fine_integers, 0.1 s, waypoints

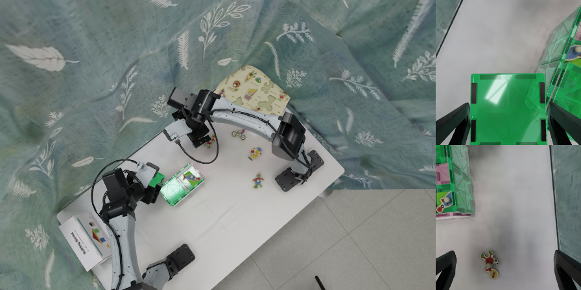R 348 -28 148, -2 42 -91, 100 0 -2, 98. L 293 175 109, 19 -41 -89, -88 -47 3, 76. Camera 126 -4 1091, 13 -9 -99, -58 -82 0
34768,-2792,14762,-19741,-19702,-4196,9770,29312,17531,10869,24286,-14368,5532,7635

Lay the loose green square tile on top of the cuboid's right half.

35702,-3433,15792,-19239,-19430,-4707,9815,26475,14029,14794,23125,-15610,6396,7026
